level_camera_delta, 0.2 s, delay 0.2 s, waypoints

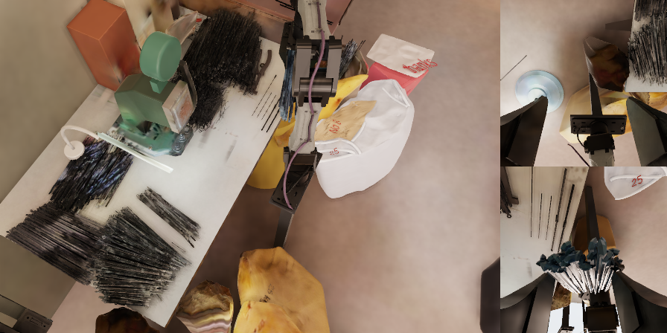R 138 951 783, 1 100 6, 98 0 -19, 61. L -406 800 23, -42 88 21, 45 0 89, 87. Camera 1121, 0 90 43, 100 0 0

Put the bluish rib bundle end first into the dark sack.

R515487499499502498459 L500500500500500500501
